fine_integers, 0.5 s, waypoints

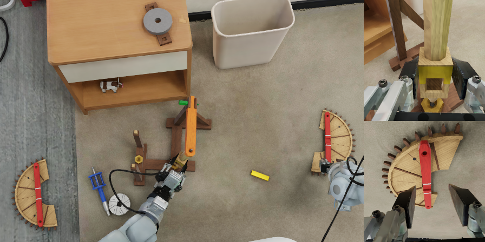R 342 -489 96, 45 -25 -86, 27 95 -13, 42. L 433 3 111, 76 -55 -35, -64 -73 -23, 34. Camera 97 64 1443, 33 -6 -94, -18 -98 0
34249,-48885,9619,3120,26112,-2721,4215,43276,307,11071,21856,-10226,16469,3390

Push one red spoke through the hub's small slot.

37027,-51492,3096,3282,26449,-2908,4362,43296,303,11081,21864,-10221,16474,0
